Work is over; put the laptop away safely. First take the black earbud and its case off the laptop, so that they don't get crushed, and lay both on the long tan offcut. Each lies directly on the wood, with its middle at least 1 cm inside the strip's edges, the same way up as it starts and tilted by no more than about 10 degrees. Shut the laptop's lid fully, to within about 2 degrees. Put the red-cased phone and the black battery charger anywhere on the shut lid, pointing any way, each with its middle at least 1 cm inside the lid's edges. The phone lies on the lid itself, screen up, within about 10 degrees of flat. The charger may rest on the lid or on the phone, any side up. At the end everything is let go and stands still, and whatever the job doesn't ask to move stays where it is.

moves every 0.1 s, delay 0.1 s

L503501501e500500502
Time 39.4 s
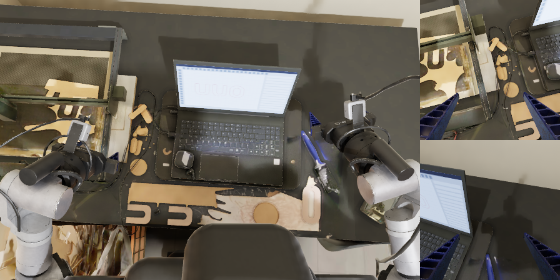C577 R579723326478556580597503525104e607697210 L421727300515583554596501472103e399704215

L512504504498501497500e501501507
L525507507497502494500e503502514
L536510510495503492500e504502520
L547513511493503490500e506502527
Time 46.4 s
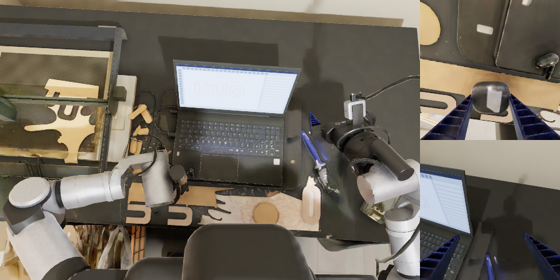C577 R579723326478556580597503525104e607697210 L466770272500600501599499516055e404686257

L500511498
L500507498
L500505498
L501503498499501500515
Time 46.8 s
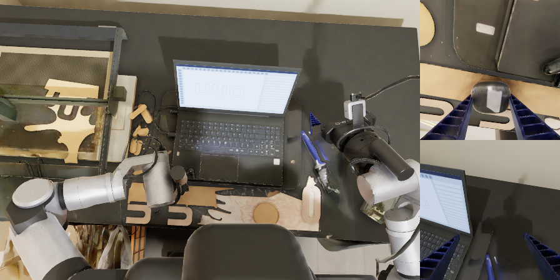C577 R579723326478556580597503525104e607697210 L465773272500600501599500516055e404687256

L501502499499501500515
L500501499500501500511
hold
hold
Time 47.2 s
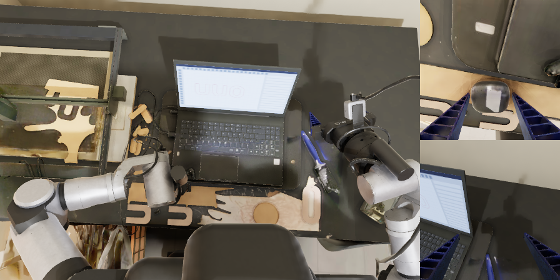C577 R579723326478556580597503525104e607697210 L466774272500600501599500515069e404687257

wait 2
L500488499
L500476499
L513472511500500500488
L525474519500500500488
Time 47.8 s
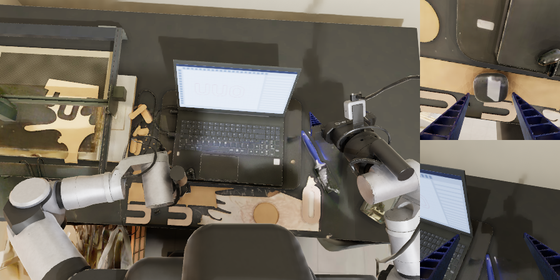C577 R579723326478556580597503525104e607697210 L467767271500600499599500514065e406685259

L532475524501499500480
L531476524501499500486
L531476524501499500480
L529476523501499500486e528482524
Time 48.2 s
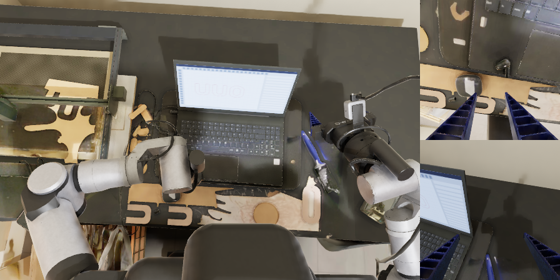C577 R579723326478556580597503525104e607697210 L480757280500600500599500514040e416683267

L517485514501499500492e516485515
L505495506
hold
hold
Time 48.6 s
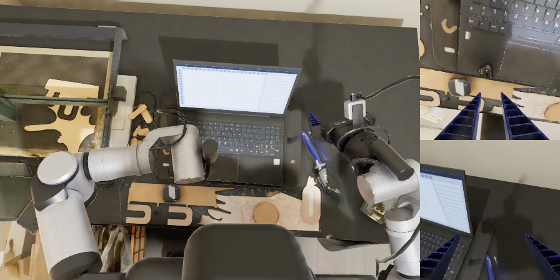C577 R579723326478556580597503525104e607697210 L484753283500600501599500515033e421680271

hold
L500506501499499500489
L500512501500498500489
L500515500500498500494
L500515499
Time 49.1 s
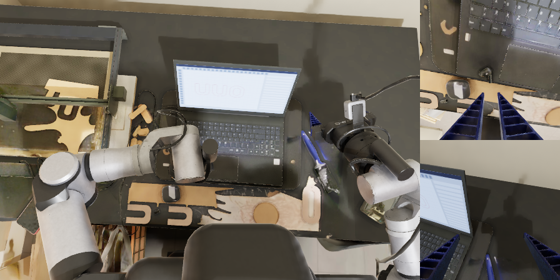C577 R579723326478556580597503525104e607697210 L484757284500600501599500517023e421681271

L500515500499498500500e501501500
L500514499e501500500
L500513501
L501513501
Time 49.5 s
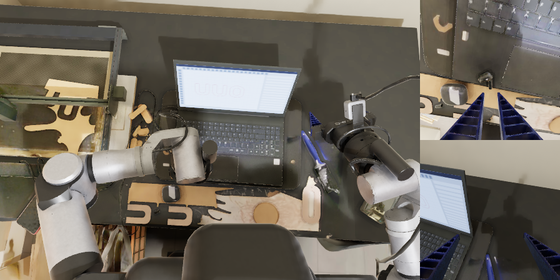C577 R579723326478556580597503525104e607697210 L484763284500600500598500519023e422683271

L500514499
L500512499500500500500
L500508499
L501505499
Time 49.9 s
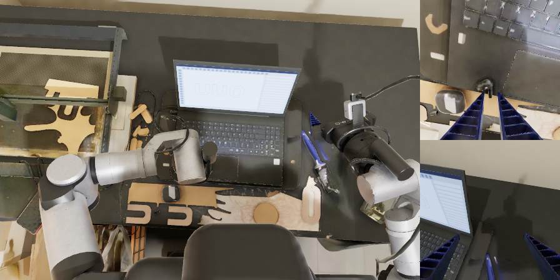C577 R579723326478556580597503525104e607697210 L484767284499600500598500519023e422684270

L501504500
L501502499500500499477
L501501499500500499477
L500501499500500500490
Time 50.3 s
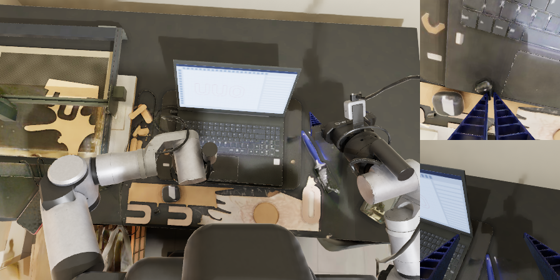C577 R579723326478556580597503525104e607697210 L484768284500600501598500520004e422685270

hold
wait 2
L500495496
L500489493
L499485486
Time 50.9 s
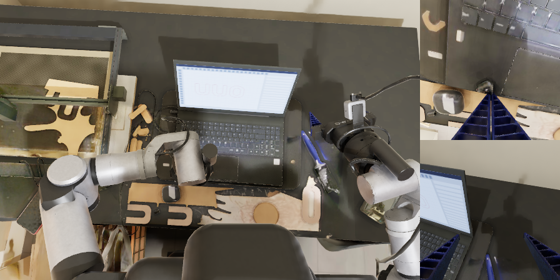C577 R579723326478556580597503525104e607697210 L484766282500600500598500519004e422684270

L499484482
L500490488
L500496497
hold
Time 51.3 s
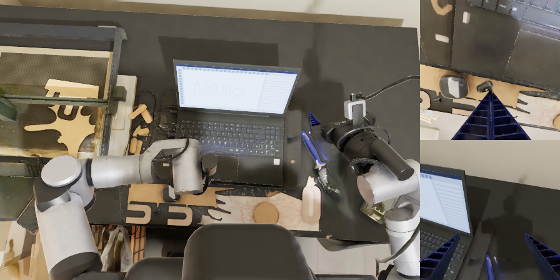C577 R579723326478556580597503525104e607697210 L484762278500600501598500519004e420683269

hold
L500501494
L500502488
L499503484
L499503485
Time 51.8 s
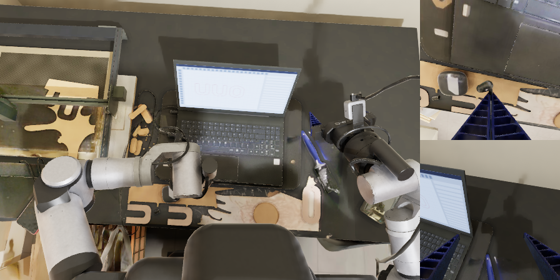C577 R579723326478556580597503525104e607697210 L484763275500600501598500520004e420684269

L500503487
L500507490
L500512491
L501514490
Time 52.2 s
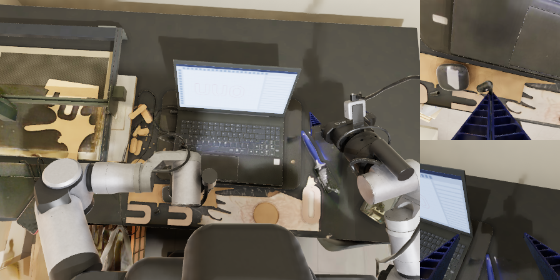C577 R579723326478556580597503525104e607697210 L483765271500600501598500519004e419686268

L501513490
L501511492
L501512496
L501514498
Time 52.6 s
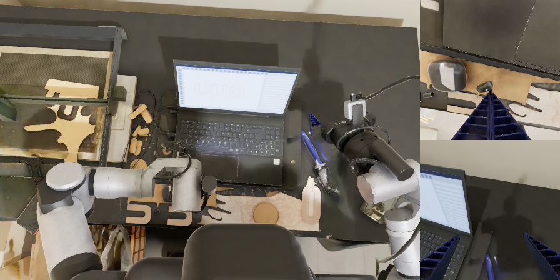C577 R579723326478556580597503525104e607697210 L483770268500600501598500520004e419689266

L500513499
L500509498
L501505499
L501503499499501500518
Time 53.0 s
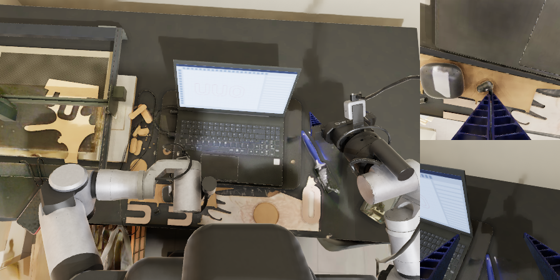C577 R579723326478556580597503525104e607697210 L483774268500600501598500520004e420690265

L501502499499501500518
L501501499500501499514
hold
hold
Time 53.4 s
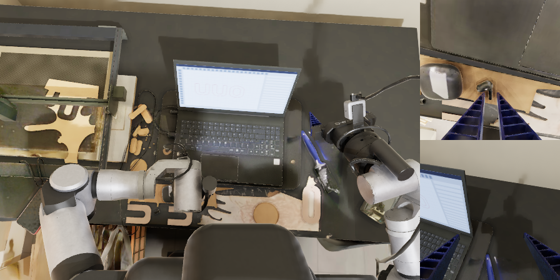C577 R579723326478556580597503525104e607697210 L484774268500600500598500520021e420690265

hold
hold
L497484500
L493469500
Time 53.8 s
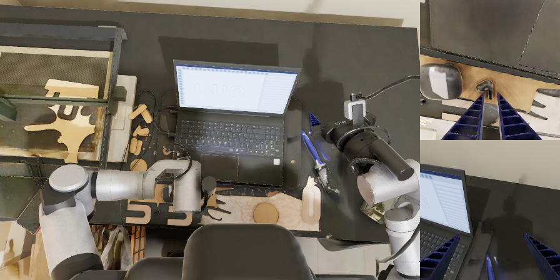C577 R579723326478556580597503525104e607697210 L483772267500600499598500519021e417688264

L477463502501492500500
L461466500501486500500
L453468498500484500519
L454468497500484500519
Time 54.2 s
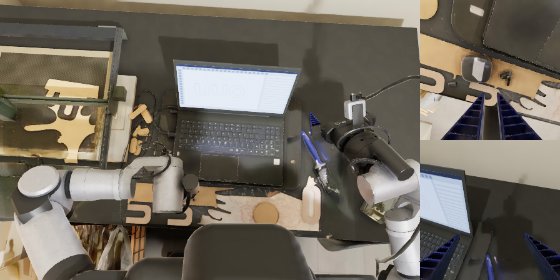C577 R579723326478556580597503525104e607697210 L468758267500600500594500534029e404679261

L454468498501484500530
L454468497501484499521
L454469497500483499531
L454469498500483500521
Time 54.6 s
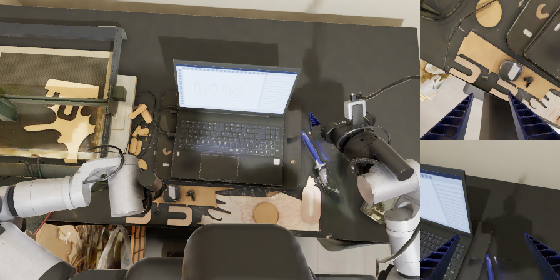C577 R579723326478556580597503525104e607697210 L449745266500600500583500555067e388661247

L453468499501484500531
L453468499501485500521
L472482500501491501511
L492495502501497501500
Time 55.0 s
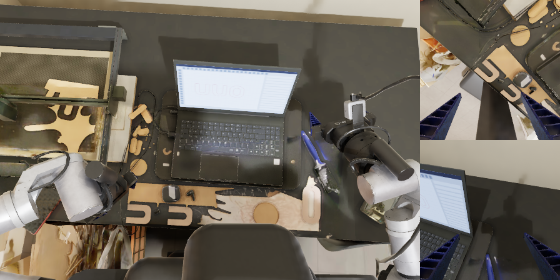C577 R579723326478556580597503525104e607697210 L431734265500600501571500571097e380642233

hold
hold
hold
hold
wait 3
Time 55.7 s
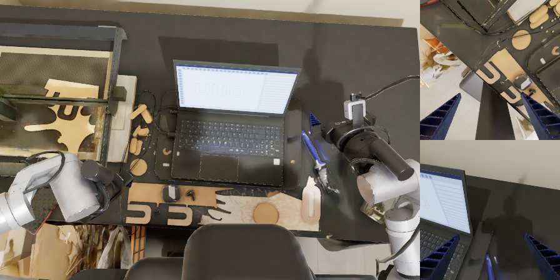C577 R579723326478556580597503525104e607697210 L432734265500600501571500571097e380641232

L500501502e500502501
L501502505500497499500e500505501
L500503510500494498500e499508501
L500504515500491497500e498512501
L499505519501487496500e498516500
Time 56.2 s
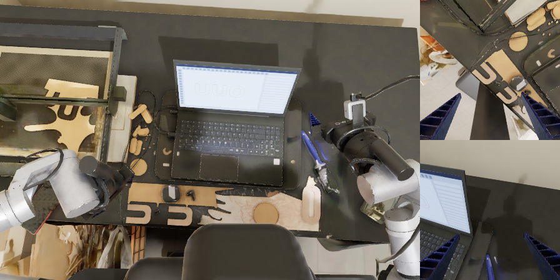C577 R579723326478556580597503525104e607697210 L433735269503600501565497576097e379645232

L497506522501484495500e497520497
L493508524500481495500e497523495
L488509524500478494500e497525492
L482509523499475493500e497526486
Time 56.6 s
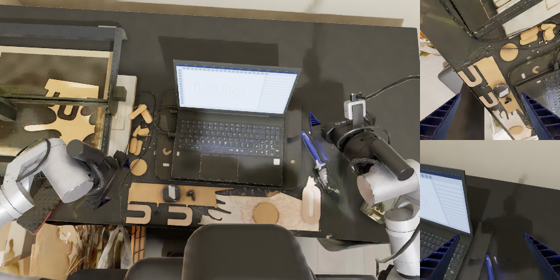C577 R579723326478556580597503525104e607697210 L432738279511599504542492590097e378653230

L473511520499471493500e497526481
L463512516498468494500e498525476
L453513510497466495500e499522472
L444513502497464495500e500519467
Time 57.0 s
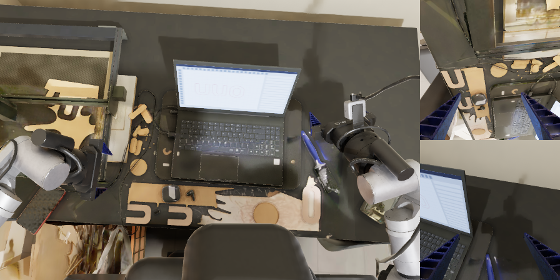C577 R579723326478556580597503525104e607697210 L418742286519598508498492600097e378663220

L436513492497464496500e501516463
L430513482496464497500e503511462
L428510473496465499500e504507463
L429507465496467500500e505503464
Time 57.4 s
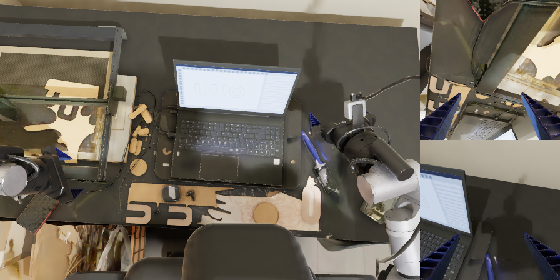C577 R579723326478556580597503525104e607697210 L391747281518597514448497586097e378668206

L434504461496470501500e506500467
L442502460496474501500e506498472
L453500464497479501500e506497477
L466499471498484501500e505496483
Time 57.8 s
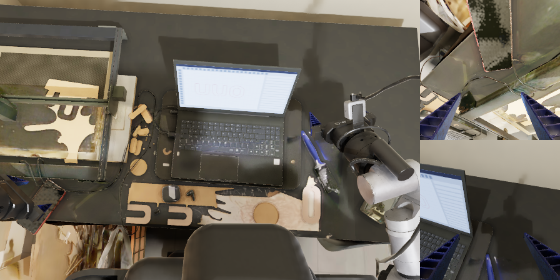C577 R579723326478556580597503525104e607697210 L369748268512598515422500563097e380669195

L480498482499491501500e503497490
L492499492499497501500e501499496
L498500498
hold
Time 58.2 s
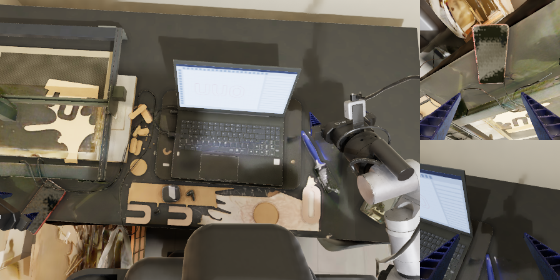C577 R579723326478556580597503525104e607697213 L362747262509598515416500554097e381668191

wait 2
R488492508495503499500
R476483515491506499500
R464470523490505498500
R462471524487507497500
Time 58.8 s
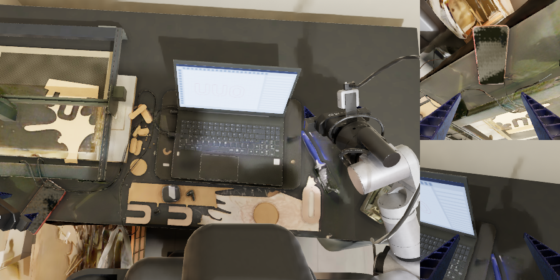C577 R573720330484564575598504518104e606696224 L362747261509599515416500554097e381668191

R465472525489506497500
R469477522491505498500
R474482518491505499500
R474486521491505499500e477465546
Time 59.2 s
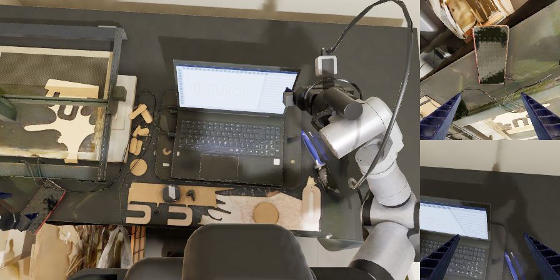C577 R559710339493577563600503507104e597685255 L362747261509599514416500554097e381668191

R475491525490506499500e475461542
R479492526490506497500
R478497526490505498500
R479500528490506498500
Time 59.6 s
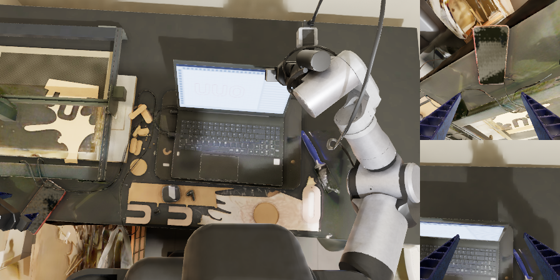C577 R549707349499586551600502498104e584672271 L362747261509599514416500554097e381668191

R480501527490506498500e457462525
R483511523494504499500e467473516
R488521521497503499500
R490523513
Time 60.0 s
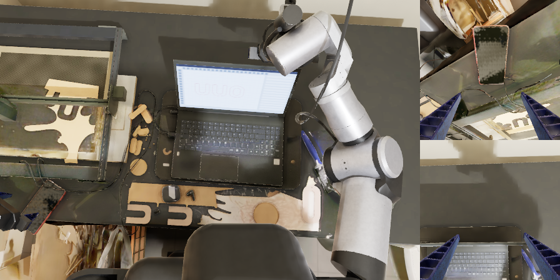C577 R542712360503590543600500492104e570664279 L362747261509599514416500554097e381668191

R496524505
R500531500
R501527497
R499505484
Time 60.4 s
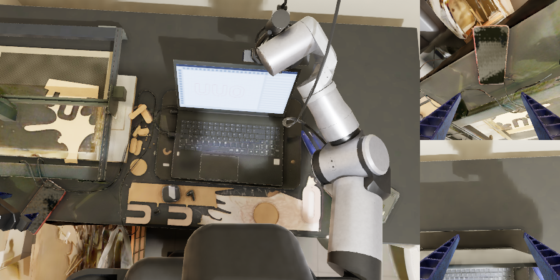C577 R541722361503591542600500492104e568667279 L362747261509599514416500554097e381668191

R497489472498500500500
R497488470
R497492469497500501500
R498494465497500501500e522496495
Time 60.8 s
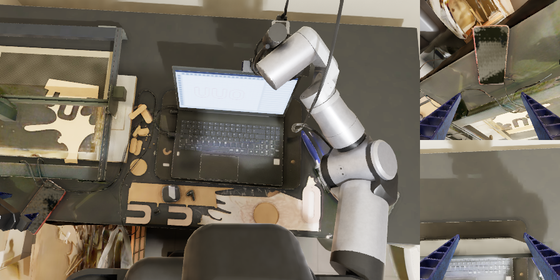C577 R540717349503592540600500491104e574669277 L362747261509599514416500554097e381668191

R498495468497499500500e522491495
R499498468497498498500
R498499465497500499500
R498501466
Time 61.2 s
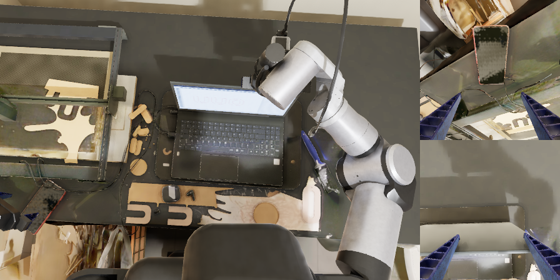C577 R539716336503593536600500491104e581668274 L362747261509599514416500554097e381668191

R498504467497499500500e519494494
R498506465497499500500e520490494
R499506469498499500500
R498510469497499500500
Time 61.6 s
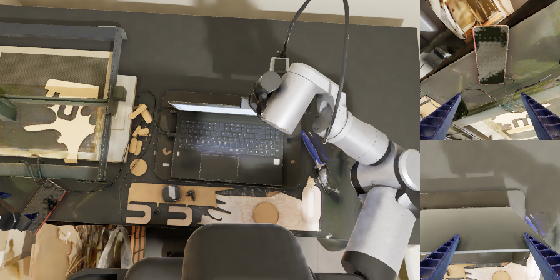C577 R538717323502594534600500492104e587667272 L362747261509599514416500554097e381668191

R498514466497500500500
R498513469497500500500e513492494
R499516469497499500500e514488495
R500517471498499499500
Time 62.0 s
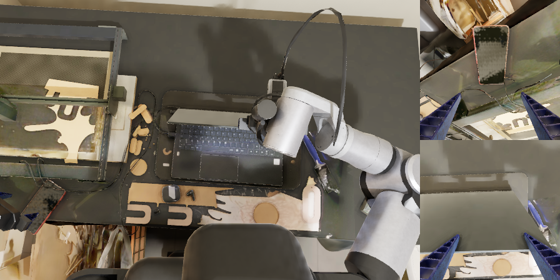C577 R537722311502595531600501491104e592668269 L362747261509599514416500554097e381668191

R499519471497499499500
R499521473497500500500
R499525473497500500500e508496496
R499524475497499500500e507491497
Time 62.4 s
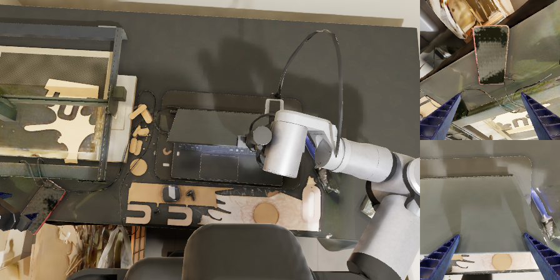C577 R536731299502596527600501491104e594669267 L362747261509599514416500554097e381668191

R500524479497499499500
R499527480497500500500
R499527479496500500500
R499529482497500500500e501507496
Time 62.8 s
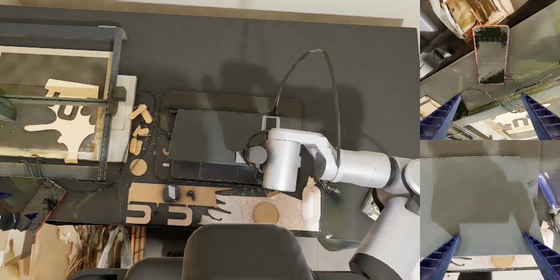C577 R535741292502597523600500492104e596670265 L362747261509599514416500554097e381668191

R499532484497500500500e501509496
R501529485497499500500
R500531488497500500500
R500535490497500500500
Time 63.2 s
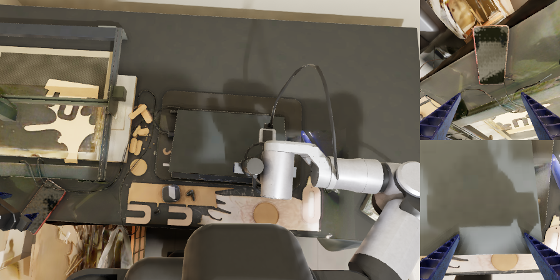C577 R535753287501598521600500492104e596675263 L362747261509599514416500554097e381668191

R500532491497500500500
R501525494
R500521497
R500515498
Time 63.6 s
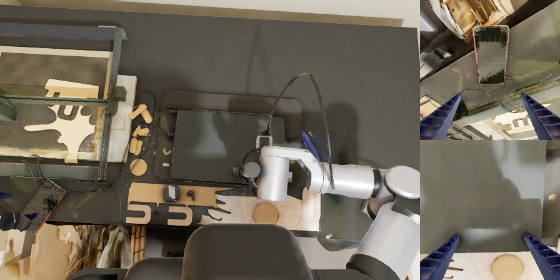C577 R535764285501598518600500492104e595680262 L362747261509599514416500554097e381668191

R500509499
R500505499
R500503499
R506492498499502500500
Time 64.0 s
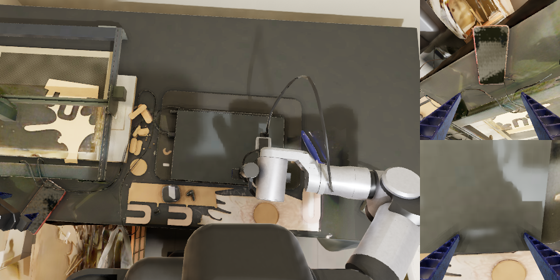C577 R535766285501598518600500492104e596680261 L362747261509599514416500554097e381668191

R511481497499503500500
R524474496499508500500
R532474494498513501500
R538475493497514501500
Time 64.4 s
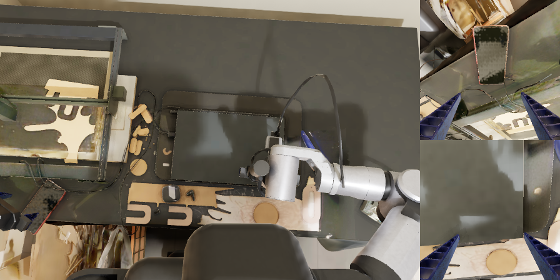C577 R544757282503599515598500480104e602674257 L362747261509599514416500554097e381668191

R537475492497514501500e529479476
R537474493498515501500e527477474
R538475492498515501500
R522485496499508500500
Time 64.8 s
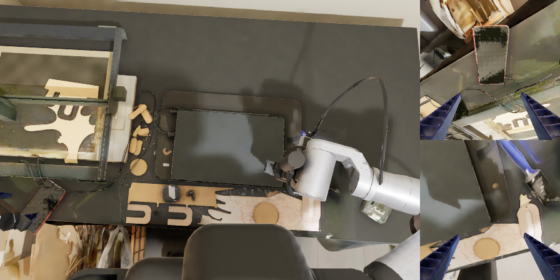C577 R560746279504599510592500460104e612666249 L362747261509599514416500554097e381668191

R506496499
hold
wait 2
R500501501e500501499
R503502504500500501500e501504496
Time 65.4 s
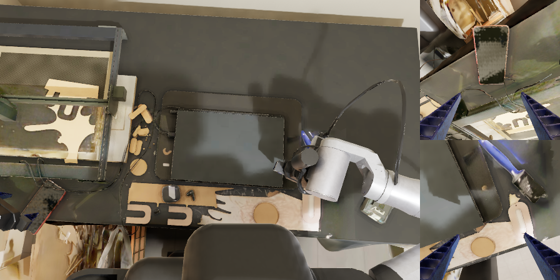C577 R561745279505599510591500458104e615663245 L362747261509599514416500554097e381668191

R508504508500500502500e503508492
R513505512499500502500e504512488
R519507514499501503500e505515485
R527509513499502503500e506515479
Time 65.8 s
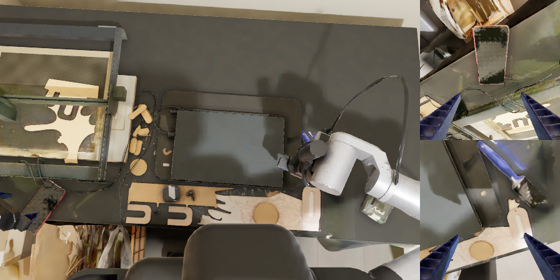C577 R566747283501600509591503460104e617667241 L362747261509599514416500554097e381668191

R536511510499503503500e506516475
R545512506498504503500e506516472
R554513500497505502500e506514469
R561513493497506501500e505511467
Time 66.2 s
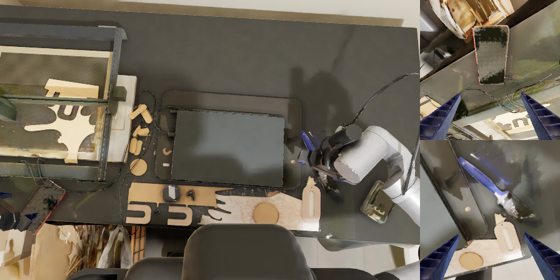C577 R581751286498600507590505458104e619672232 L362747261509599514416500554097e381668191

R566513485497507500500e505508465
R569511477497507500500e504505464
R568509471497507499500e503503464
R564506466498507499500e502500467
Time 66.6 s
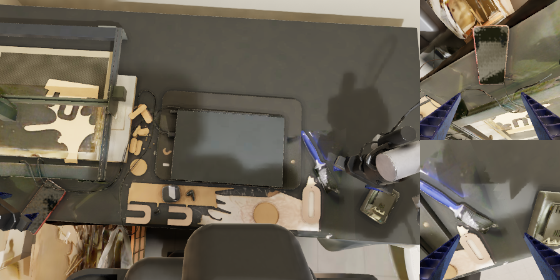C577 R611756277498600503587503450104e620675217 L362747261509599514416500554097e381668191

R557503465498506499500e501498470
R547501468498505498500e501497476
R534499474498504498500e500497483
R521499484e500498490
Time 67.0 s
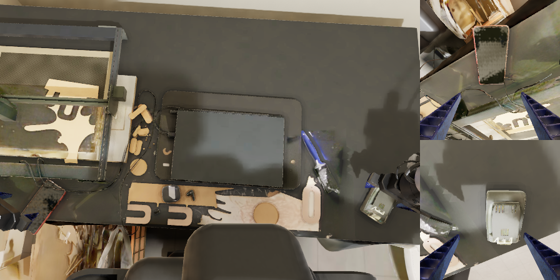C577 R630757264500600501583500445104e621675207 L362747261509599514416500554097e381668191

R509500493e500499496
R502500498
hold
hold
